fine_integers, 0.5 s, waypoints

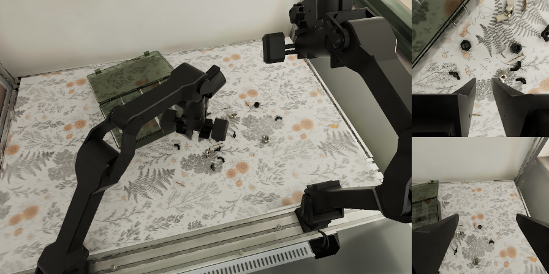R 353 -315 294, 76 -2 -65, -3 -100 -1, 86. L 292 -53 58, 0 0 -100, -45 -89 0, 23. Camera -119 7 716, 52 -12 -84, -23 -97 0
35303,-31528,29427,28515,-568,13137,8600,29210,-5316,5773,-30521,7309,47,2261

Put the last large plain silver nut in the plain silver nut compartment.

35311,-31530,29439,28506,-588,13167,8600,25878,-8664,4323,-30002,9134,54,2258
